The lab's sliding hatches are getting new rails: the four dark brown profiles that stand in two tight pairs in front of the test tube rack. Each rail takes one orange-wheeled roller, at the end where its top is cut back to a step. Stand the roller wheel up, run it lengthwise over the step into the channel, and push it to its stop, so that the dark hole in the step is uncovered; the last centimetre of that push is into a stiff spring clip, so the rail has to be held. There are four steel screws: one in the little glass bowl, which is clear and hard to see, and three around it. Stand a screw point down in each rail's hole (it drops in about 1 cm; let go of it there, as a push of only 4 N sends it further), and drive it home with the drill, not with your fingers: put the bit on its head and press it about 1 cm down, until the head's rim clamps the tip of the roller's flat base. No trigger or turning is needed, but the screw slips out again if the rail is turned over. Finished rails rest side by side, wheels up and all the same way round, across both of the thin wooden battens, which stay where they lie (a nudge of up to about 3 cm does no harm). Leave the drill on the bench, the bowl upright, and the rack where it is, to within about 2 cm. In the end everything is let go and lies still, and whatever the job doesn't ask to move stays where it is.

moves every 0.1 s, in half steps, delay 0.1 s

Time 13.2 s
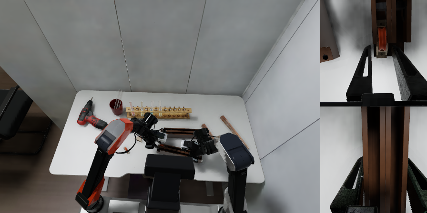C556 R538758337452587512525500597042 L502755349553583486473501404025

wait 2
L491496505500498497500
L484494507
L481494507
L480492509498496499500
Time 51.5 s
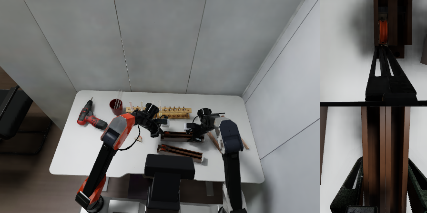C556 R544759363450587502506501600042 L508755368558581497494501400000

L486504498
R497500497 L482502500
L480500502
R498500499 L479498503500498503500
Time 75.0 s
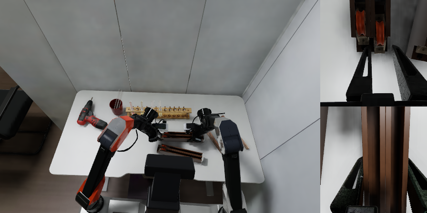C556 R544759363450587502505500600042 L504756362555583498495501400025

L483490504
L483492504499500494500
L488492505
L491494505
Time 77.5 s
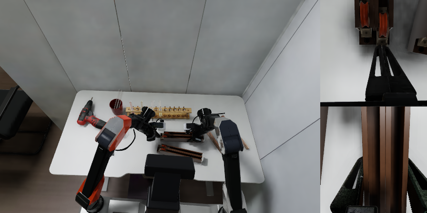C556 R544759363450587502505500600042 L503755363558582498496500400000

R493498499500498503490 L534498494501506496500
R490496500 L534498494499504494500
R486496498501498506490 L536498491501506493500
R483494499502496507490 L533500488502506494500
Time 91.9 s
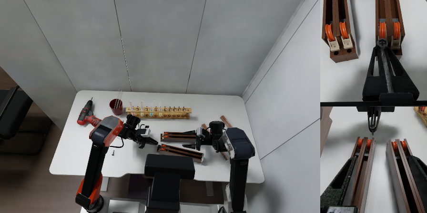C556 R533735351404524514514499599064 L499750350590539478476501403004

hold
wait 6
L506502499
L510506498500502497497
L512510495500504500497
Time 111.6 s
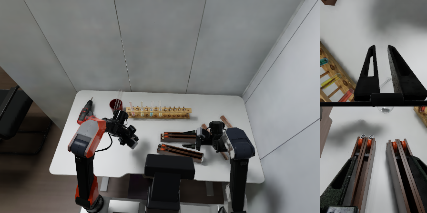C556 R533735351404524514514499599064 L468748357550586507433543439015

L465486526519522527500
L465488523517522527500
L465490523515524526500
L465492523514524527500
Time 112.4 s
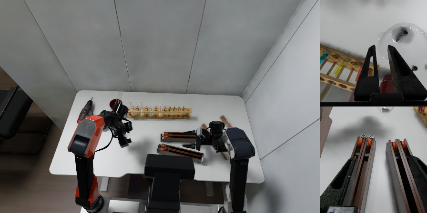C556 R533735351404524514514499599064 L454745366518597516405521478015

L470504517505520525500
L476506514503516518500
L485510508501510511500
L488514505501506508500
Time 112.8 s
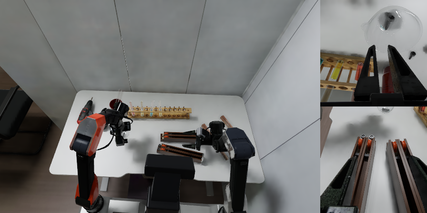C556 R533735351404524514514499599064 L449745369505598518401507491015

L489514504502504507500
L491514505501504506500
L490516502499506507500
L490516502499504507500
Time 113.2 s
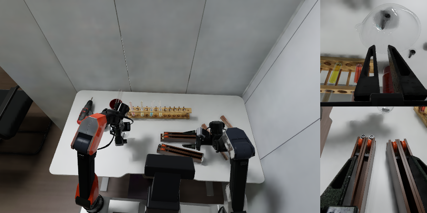C556 R533735351404524514514499599064 L448747370502598519400503495015

L493510502
L496504499
hold
hold
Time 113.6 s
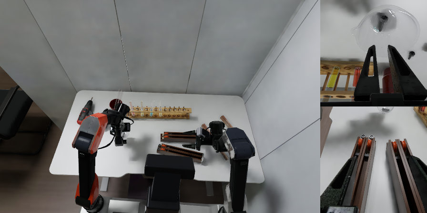C556 R533735351404524514514499599064 L447749370500598519400501496015

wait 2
L494516501502496501495
L492532501502492501495
L493542496497492500500
L495542496
L497530497
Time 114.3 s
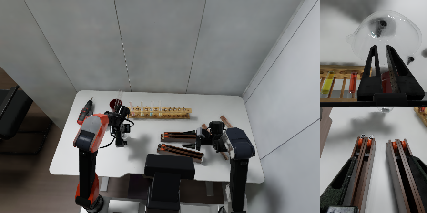C556 R533735351404524514514499599064 L447754371499598520400500493011

L497524497
L498522499
L498522499
L500520497
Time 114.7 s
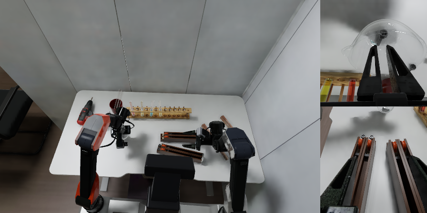C556 R533735351404524514514499599064 L446759371499598520400500493011

L500514497
L500514497
L500516500
L498516499
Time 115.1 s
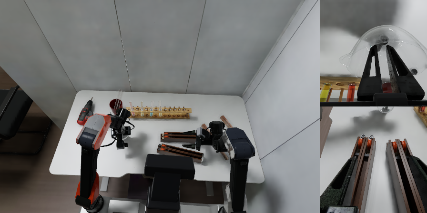C556 R533735351404524514514499599064 L446761371499598520400500493011

L500508497
L500500497
hold
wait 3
L498500499500500500489
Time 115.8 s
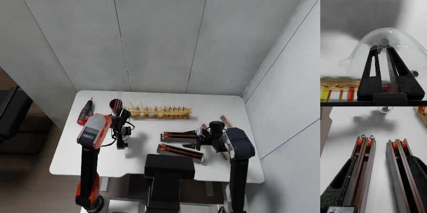C556 R533735351404524514514499599064 L446762371499598520400500493011

L498500499500500500489
hold
hold
hold
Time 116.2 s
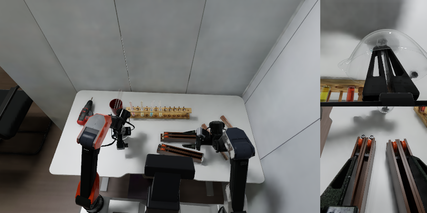C556 R533735351404524514514499599064 L446762370499598519400500493004

L500472500
L500442500
L501420506
L504410511507500498497
L510426498499492492497
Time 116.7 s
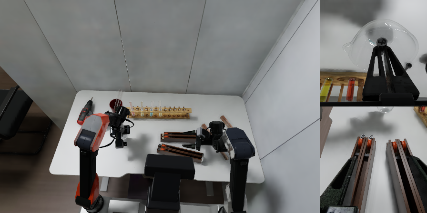C556 R533735351404524514514499599064 L446753369498599516400499493004

L516442487490484484497
L524458481484480479497
L528466479482476477497
L534474478482476477497
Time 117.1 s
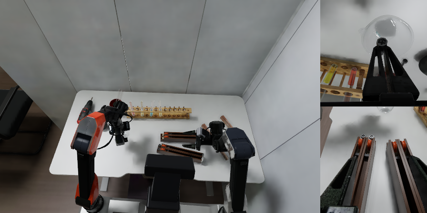C556 R533735351404524514514499599064 L449744365507599508402509480004

L537478481481476479497
L541482485479476478497
L546486486479476478497
L547494487479478478497
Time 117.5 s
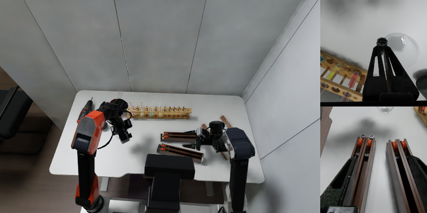C556 R533735351404524514514499599064 L457739361523597497411520460004

L549496488479478478497
L552500491479478478497
L552502494478478476497
L552504497477478478497
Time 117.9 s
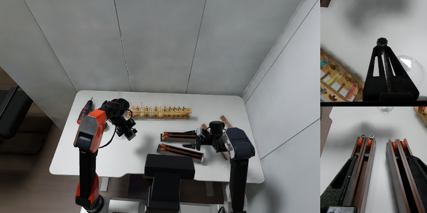C556 R533735351404524514514499599064 L466738359540591488424526441003

L552506499479478478497
L552508499479478478497
L552508499479478478497
L551512501479478478497
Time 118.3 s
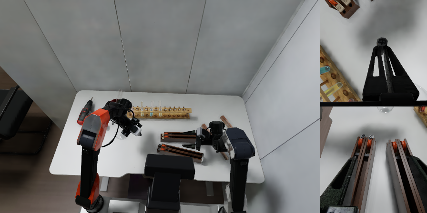C556 R533735351404524514514499599064 L476737359557580484441527424003

L550514502479478478497
L549516504479480478497
L549518504479480478497
L547520506477478478497
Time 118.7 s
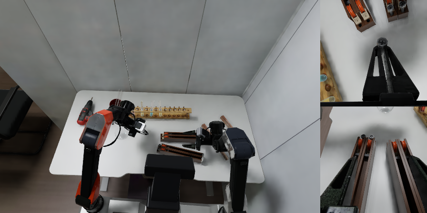C556 R533735351404524514514499599064 L485739361573567485460523411003

L546522507477478478497
L542524512479478478497
L542526512479480478497
L538528514481480479497
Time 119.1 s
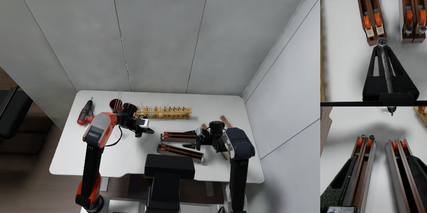C556 R533735351404524514514499599064 L494742364585552490481513403003

L534528513484482482497
L523524506487488487497
L518522500494496492497
L518520497497500495497
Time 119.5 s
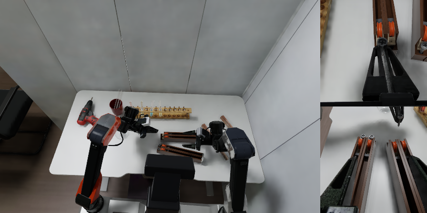C556 R533735351404524514514499599064 L499746368591541496494504400003

L517518496497500497497
L517516496497500497497
L515514497497500497497
L515516497497500497497
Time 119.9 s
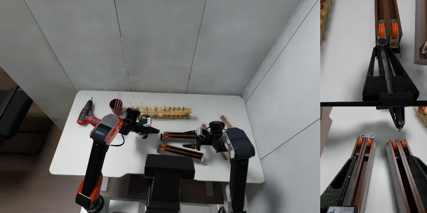C556 R533735351404524514514499599064 L501748368592539497496502400003

L514516499
L511512496498500499497
L508506496
L507502495
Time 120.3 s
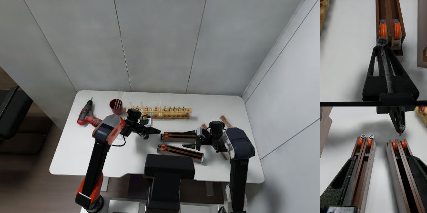C556 R533735351404524514514499599064 L503750368593537497496501400003

L505502497
L505502497
L505502497
L505502497
L505502497
L503502497
hold
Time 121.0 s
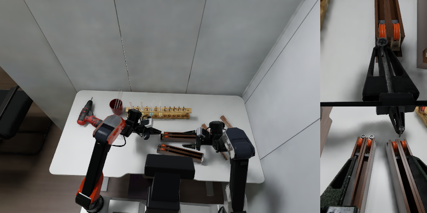C556 R533735351404524514514499599064 L504750368593537497496501400004

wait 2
L504504498
L508508496
L511510496500504500497
L508510496
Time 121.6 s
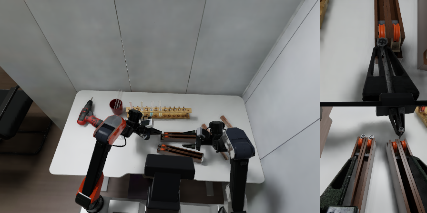C556 R533735351404524514514499599064 L504751367593537496496501400004

L504508498
L503504500
hold
hold
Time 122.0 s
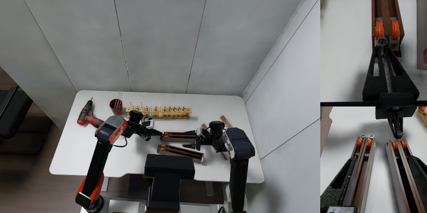C556 R533735351404524514514499599064 L505753367592538495495499400004

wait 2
L502492501
L502488501
L502488501
L503490503
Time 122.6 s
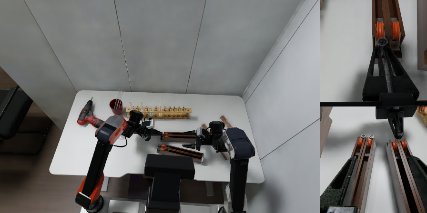C556 R533735351404524514514499599064 L505753367592538495495499400004

L503496503
L502504501
L500504500
hold
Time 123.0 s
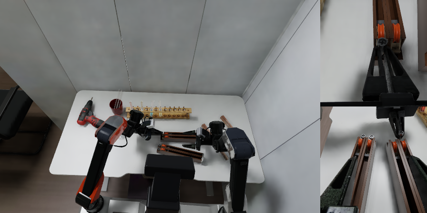C556 R533735351404524514514499599064 L506752367593537495495500400004

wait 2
L500504500
L500506500
L499506502
L499506502
L499508502
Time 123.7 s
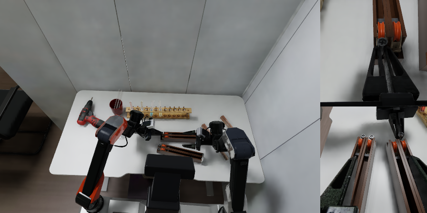C556 R533735351404524514514499599064 L506753367593538495495500400004

L500510500
L500508500
L500504500
hold
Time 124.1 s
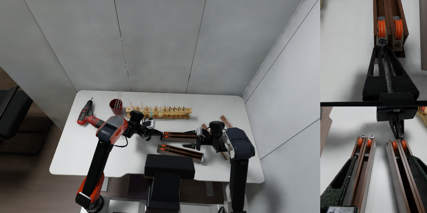C556 R533735351404524514514499599064 L506754368593537495495500400004

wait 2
L498502499499500502514
L498502499499500502513
L500500500500500500509
hold
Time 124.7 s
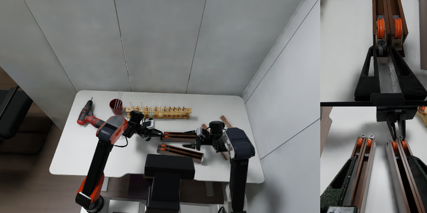C556 R533735351404524514514499599064 L506755367593538495495500400014

hold
hold
L473488501
L446476502
L432468501514500512500
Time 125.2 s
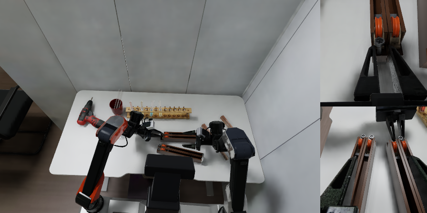C556 R533735351404524514514499599064 L504754366592538493493500400015

L431462495526502522500
L437460492529506524500
L437460497529508524500
L431466508529506524500
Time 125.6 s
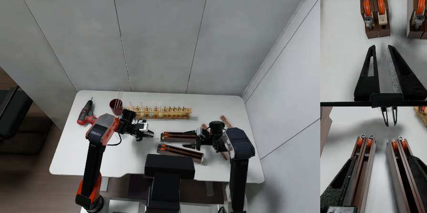C556 R533735351404524514514499599064 L491751364585552496486515402015

L431470511529508524500
L432472516528510526500
L433476518527510527500
L432478522525512526500
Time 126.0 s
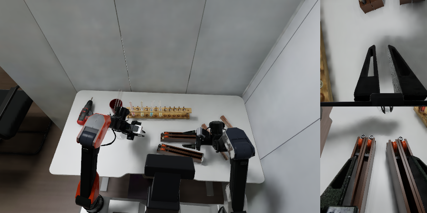C556 R533735351404524514514499599064 L478748365574567500473530408015

L432480522525512526500
L431484526524512528500
L433486525521514528500
L433488527521516528500
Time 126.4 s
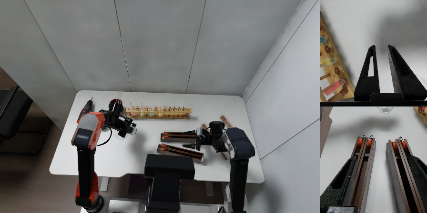C556 R533735351404524514514499599064 L466746368559580505456538419015

L433492527521516528500
L434494529518516528500
L436494530515516528500
L436498533515518528500
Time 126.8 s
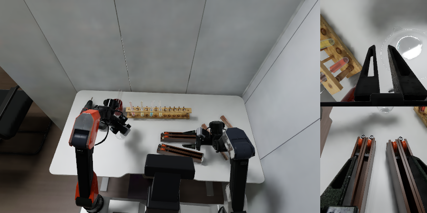C556 R533735351404524514514499599064 L453745373543590510437538432015

L436504533514518530500
L438510534510518532500
L439510535508520530500
L442516538507520529500
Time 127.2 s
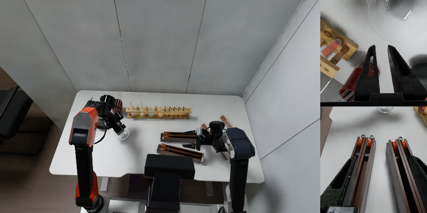C556 R533735351404524514514499599064 L442746380524596514420528447015

L444520539507520529500
L465514523503510518500
L472516521500508516500
L470516524502512520500
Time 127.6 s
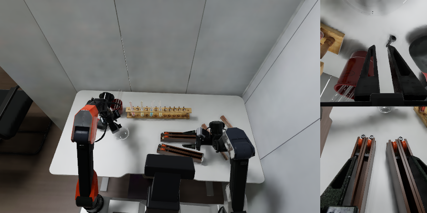C556 R533735351404524514514499599064 L434749386510598517410516459015

L471518525503512518500
L480514515501506511500
L485514511501504508500
L487516513501504508500
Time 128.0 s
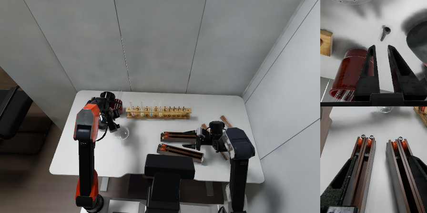C556 R533735351404524514514499599064 L430751390501598517406507466015

L490516509501504506500
L491516508499504504500
L491514508501502506500
L491514508501502506500
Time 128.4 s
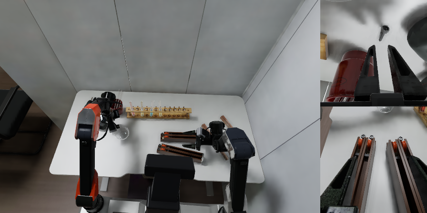C556 R533735351404524514514499599064 L428754392497598518405503469015

L492514506501502506500
L493510505
L496504502
L496500502
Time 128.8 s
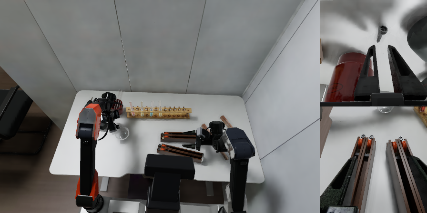C556 R533735351404524514514499599064 L427756393495598518405501470015

L496498502
L496498502
L496498499
L496498499
L497498500
L496498502
L497498500
L496498499
L496498499
L496498502
L496498502
L497498500
L497506500499502502500
L498516499499504502500
L498524499
L498524496
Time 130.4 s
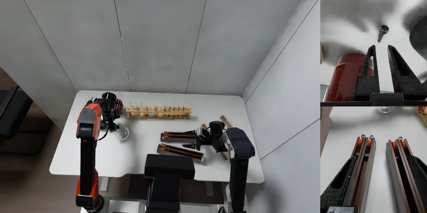C556 R533735351404524514514499599064 L427758394495598519404501471015

L498522496
L498518496
L498516499
L498516499
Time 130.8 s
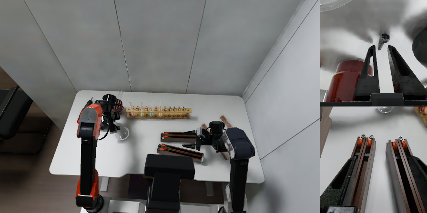C556 R533735351404524514514499599064 L427761393495598519404501471015

L498512499
L498506496
L500500497
hold
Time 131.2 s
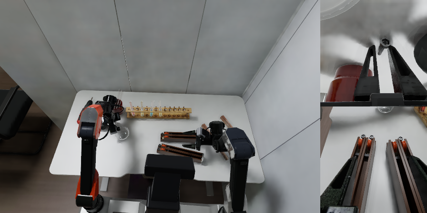C556 R533735351404524514514499599064 L427763393495598519404501471015

hold
hold
hold
hold
L498502499
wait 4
L498500499500500500485
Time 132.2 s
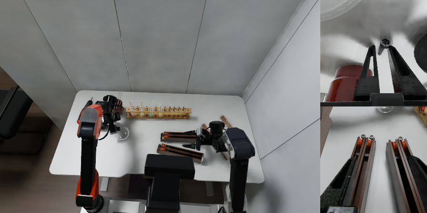C556 R533735351404524514514499599064 L427763393495598519404500471015

L498500499500500500485
L500500500500500500495
hold
hold
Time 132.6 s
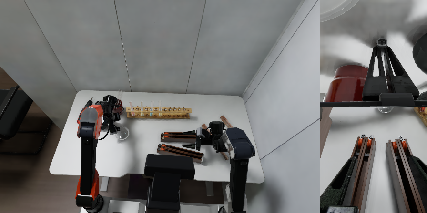C556 R533735351404524514514499599064 L427763393494598519404500471004

hold
L502472501
L502444501
L515438497503490487497
L531440497508480475497
L541452488505476473497
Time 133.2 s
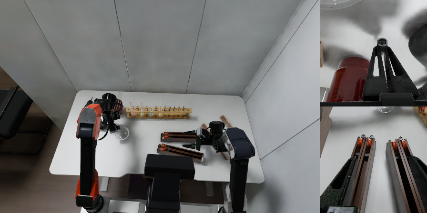C556 R533735351404524514514499599064 L429757392499598517406505467004

L545460483503476471497
L552468478500478472497
L551470480500476472497
L552472481499476470497
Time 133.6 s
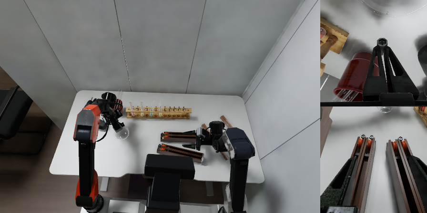C556 R533735351404524514514499599064 L438751388515597518416522450004

L553474479499478470497
L553476479496478471497
L555478478496478471497
L555480478495480472497
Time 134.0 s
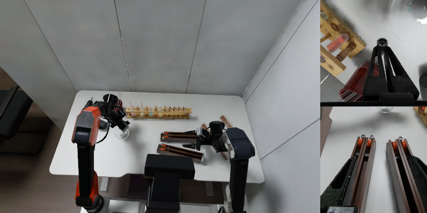C556 R533735351404524514514499599064 L448747384532593519433536435003

L555480475493480471497
L555482478492480470497
L553484477490480471497
L555486478489482470497
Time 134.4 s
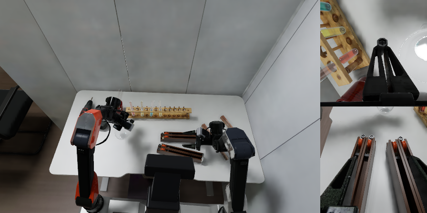C556 R533735351404524514514499599064 L459745380547586519453543423003

L556486476489484470497
L555488475487482471497
L556490474485484472497
L556490474485486472497
